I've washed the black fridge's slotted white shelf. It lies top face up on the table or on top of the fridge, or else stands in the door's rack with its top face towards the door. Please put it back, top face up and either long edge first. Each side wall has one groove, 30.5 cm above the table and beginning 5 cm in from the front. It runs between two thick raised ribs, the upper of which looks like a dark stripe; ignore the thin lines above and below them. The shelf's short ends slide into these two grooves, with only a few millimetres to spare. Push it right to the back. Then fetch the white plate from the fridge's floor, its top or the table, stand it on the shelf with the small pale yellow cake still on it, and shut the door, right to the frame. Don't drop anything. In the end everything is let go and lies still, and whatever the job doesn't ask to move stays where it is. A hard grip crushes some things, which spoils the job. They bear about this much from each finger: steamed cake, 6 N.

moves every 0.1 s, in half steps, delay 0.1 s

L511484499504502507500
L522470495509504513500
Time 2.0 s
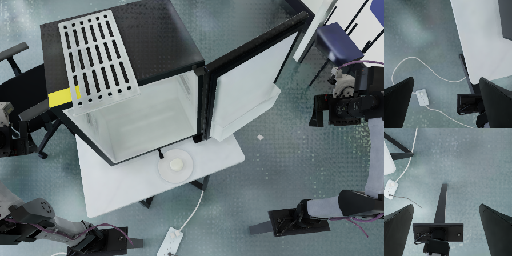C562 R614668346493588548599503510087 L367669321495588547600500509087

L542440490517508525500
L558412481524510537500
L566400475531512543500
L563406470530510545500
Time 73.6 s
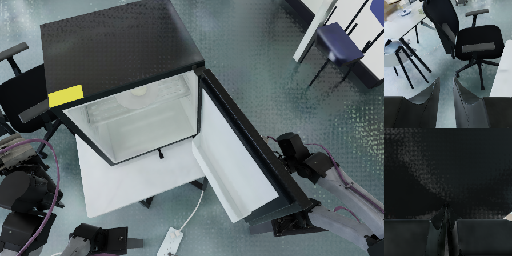C562 R549698295417555487556582491000 L382642308425498566563526573017

R433496481487510495500
R432494491489512495500
R427486503495512497500
R426478508500512500500
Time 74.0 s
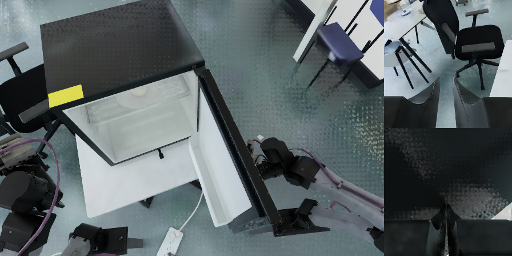C562 R536697292418555485557581488000 L382642308425498566563526573017

R426476517501514502500
R426476523503516503500
R430478526503518503500
R430476532505520503500
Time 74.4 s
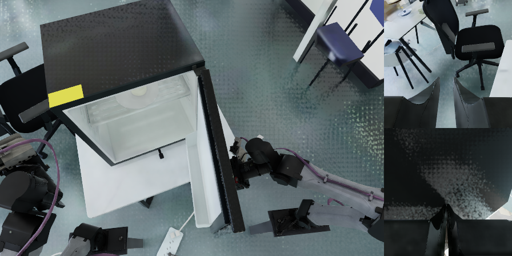C562 R523695295417554489555582487000 L382642308425498566563526573017

R431474538507522506500
R432474541507524506500
R435474548509526506500
R438474552509530506500
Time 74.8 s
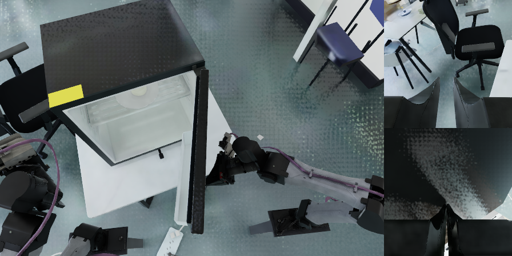C562 R509692300414552500551585486000 L382642308425498566563526573017

R440474557510530509500
R443472564511534507500
R444472568513538507500
R451472566513538507500
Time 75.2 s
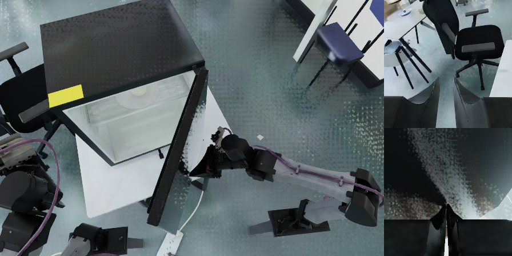C562 R499689308414549512547587484000 L382642308425498566563526573017

R453472573515542508500
R454472577517544506500
R465476567515538506500
R463474573517542506500
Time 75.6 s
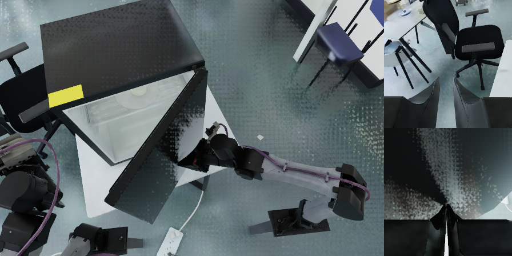C562 R488687318416544533540590483000 L382642308425498566563526573017

R461472575517546506500
R469476558515538506500
R464472561517540508500
R456470559518540511500
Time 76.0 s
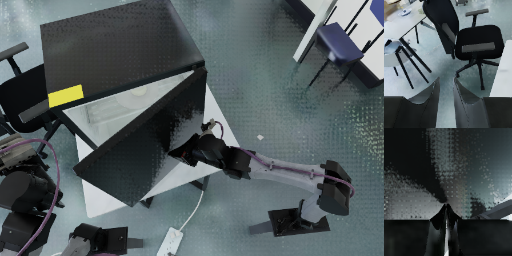C562 R481685327423538551535592483000 L382642308425498566563526573017

R457476549517536508500
R460482546516532510500
R465480543514528512500
R465482534512522509500
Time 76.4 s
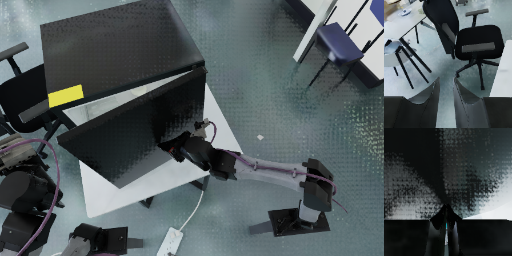C562 R472683332428530563528595486000 L382642308425498566563526573017

R470486528510520509500
R479486526509516506500
R487488519507512504500
R492488517505510503500
